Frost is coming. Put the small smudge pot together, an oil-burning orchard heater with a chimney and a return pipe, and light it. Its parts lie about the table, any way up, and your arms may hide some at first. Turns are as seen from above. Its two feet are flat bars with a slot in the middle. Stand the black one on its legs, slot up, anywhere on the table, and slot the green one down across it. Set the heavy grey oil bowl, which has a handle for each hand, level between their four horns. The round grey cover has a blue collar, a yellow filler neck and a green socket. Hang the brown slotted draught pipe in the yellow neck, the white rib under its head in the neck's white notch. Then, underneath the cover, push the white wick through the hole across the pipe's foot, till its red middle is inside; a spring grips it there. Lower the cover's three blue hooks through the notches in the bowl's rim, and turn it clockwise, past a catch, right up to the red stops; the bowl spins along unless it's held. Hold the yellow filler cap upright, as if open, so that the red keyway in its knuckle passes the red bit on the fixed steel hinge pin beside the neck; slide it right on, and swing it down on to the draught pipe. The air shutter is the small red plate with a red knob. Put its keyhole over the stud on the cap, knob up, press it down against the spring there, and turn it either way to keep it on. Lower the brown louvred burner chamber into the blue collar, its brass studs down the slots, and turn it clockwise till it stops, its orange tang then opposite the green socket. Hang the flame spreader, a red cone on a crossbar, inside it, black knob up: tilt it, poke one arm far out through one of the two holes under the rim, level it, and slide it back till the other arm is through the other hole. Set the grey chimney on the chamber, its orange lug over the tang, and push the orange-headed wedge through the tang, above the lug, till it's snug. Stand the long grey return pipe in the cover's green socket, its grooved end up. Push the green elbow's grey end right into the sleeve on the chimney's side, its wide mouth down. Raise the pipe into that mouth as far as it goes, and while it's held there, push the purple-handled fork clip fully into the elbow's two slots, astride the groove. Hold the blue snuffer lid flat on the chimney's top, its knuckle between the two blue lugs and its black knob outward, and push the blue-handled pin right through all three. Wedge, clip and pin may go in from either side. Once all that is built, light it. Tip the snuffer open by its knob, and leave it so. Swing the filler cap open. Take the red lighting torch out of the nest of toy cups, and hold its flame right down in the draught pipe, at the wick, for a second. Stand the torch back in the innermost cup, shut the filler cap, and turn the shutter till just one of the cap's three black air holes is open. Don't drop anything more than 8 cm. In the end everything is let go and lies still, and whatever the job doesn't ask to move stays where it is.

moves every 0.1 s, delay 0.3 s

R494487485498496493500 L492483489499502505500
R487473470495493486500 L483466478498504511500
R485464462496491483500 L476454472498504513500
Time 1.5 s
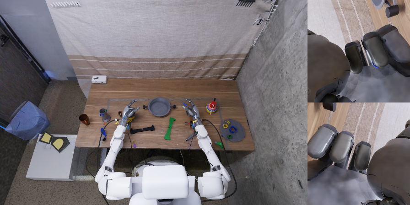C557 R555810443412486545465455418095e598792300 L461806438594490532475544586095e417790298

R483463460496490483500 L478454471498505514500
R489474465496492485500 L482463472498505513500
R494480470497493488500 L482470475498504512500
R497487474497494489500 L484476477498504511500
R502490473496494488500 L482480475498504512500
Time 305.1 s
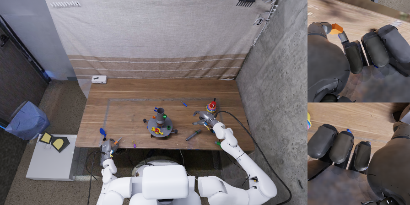C557 R570797402455589507474495404059e634751279 L416839371527589538420499559013e419779232

L500502498
L499502498
L499502499
hold
hold
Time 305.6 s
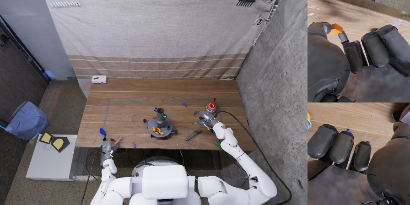C557 R570797402455589507474495404059e634751279 L417839371527589537420499560013e409774235

hold
hold
hold
hold
hold
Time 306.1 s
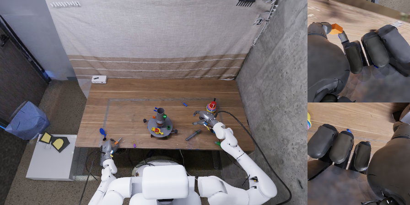C557 R570797402455589507474495404059e634751279 L417840371527589537420499560013e406772236

L498481503495499493490
L497461507490499486490
L493445515492499485490
L491444516492498486490
L494452516492498486490
L498457518492498486490
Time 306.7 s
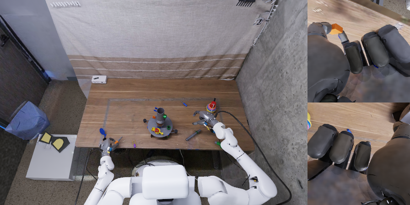C557 R570797402455589507474495404059e634751279 L417833371540588527421518558013e404770238

L504468518492498485490
L508474518492498485490
L512483517491498485490
L516487517491498485490
L524490516491498484490
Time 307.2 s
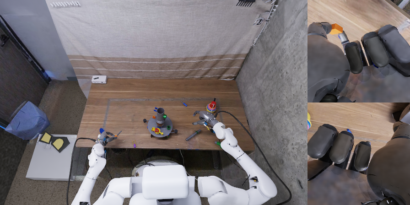C557 R570797402455589507474495404059e634751279 L419816376564576513430551549013e397770251

L528491515490498483490
L532491515491499484490
L533491515492499486490
L524493511494499490490
L524492511495499491490
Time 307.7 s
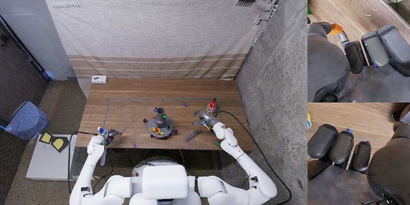C557 R570797402455589507474495404059e634751279 L431813381583555503447578535013e395774269

L526492511494498490490
L525493511494498490490
L524493511494499491490
L529491510494499491490e497491525
L532490510494499491490e500493525
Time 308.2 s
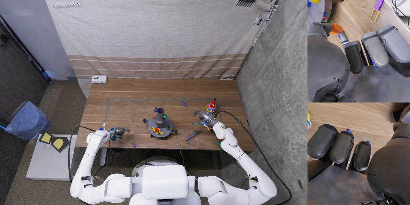C557 R570797402455589507474495404059e634751279 L447810385593536498466591524013e393772283

L519494509496499495490
L520493508496499495490
L529490508495499492490e507502519
L534489508495499491490e505499519
L522493507497499494490
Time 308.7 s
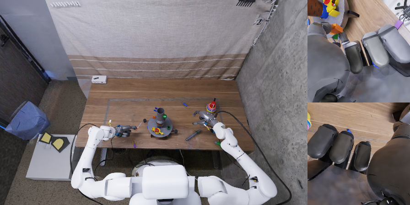C557 R570797402455589507474495404059e634751279 L461807389598522496479597513013e393770293

L517495506497500495490
L518494506497500495490e496490511
L518493505497499495490e493485510
L512497504498499498490
L510498503498500498490
